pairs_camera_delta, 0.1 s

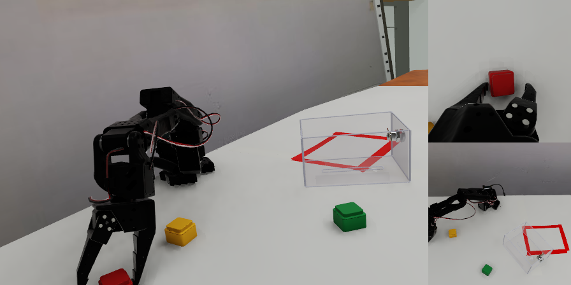R -107 155 431, 6 100 -4, -91 4 -41, 49. Camera 270, -14 -95 -28

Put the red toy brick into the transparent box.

position x=-3 y=+1 z=-1 rotation rx=-0.5 ry=+0.3 rz=+0.2 grip=-43
